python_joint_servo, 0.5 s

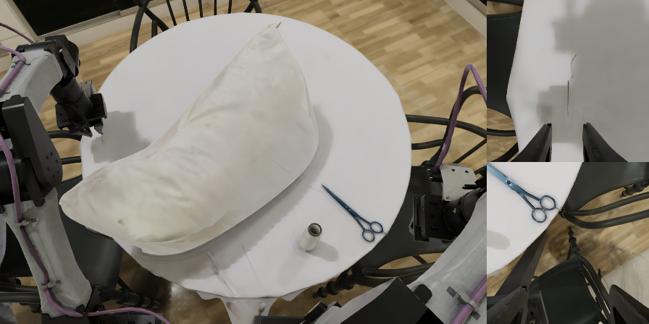R joints -49 80 72 -76 -3 -41, 171 -384 190, 10 -4 -99, -13 -99 3, 57. L joints 13 134 110 -66 0 -6, 437 300 49, -1 0 -100, 33 -94 0, 21. Camera 1 -67 771, 45 1 -89, 2 -100 0
right.servo_j([-0.856, 1.404, 1.260, -1.328, -0.048, -0.724])
right.gripper.move(0.057)
left.servo_j([0.222, 2.332, 1.915, -1.160, 0.001, -0.113])
left.gripper.move(0.021)

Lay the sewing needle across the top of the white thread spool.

right.servo_j([-0.931, 1.467, 1.337, -1.318, -0.066, -0.593])
right.gripper.move(0.058)
left.gripper.move(0.020)
